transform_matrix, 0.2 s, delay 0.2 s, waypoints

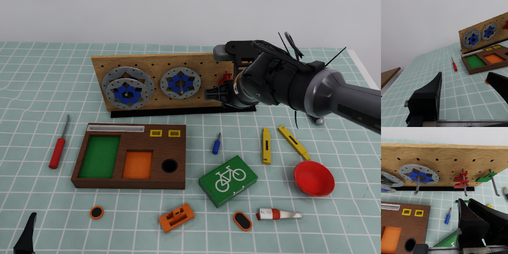R 464 -73 132, 63 7 -77, 10 -100 -1, 16. L 177 314 151, 96 7 -25, -2 -95 -32, 100. Camera 34 32 551, 63 -2 -78, 0 -100 3
right matrix: 0.766 0.098 0.635 0.464 0.072 -0.995 0.067 -0.073 0.638 -0.006 -0.770 0.132; gripper: 0.016
left matrix: 0.263 -0.017 0.965 0.177 -0.316 -0.946 0.070 0.314 0.912 -0.323 -0.254 0.151; gripper: 0.100

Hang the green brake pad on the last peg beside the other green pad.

right matrix: 0.764 0.102 0.637 0.456 0.073 -0.995 0.073 -0.122 0.641 -0.009 -0.768 0.138; gripper: 0.000
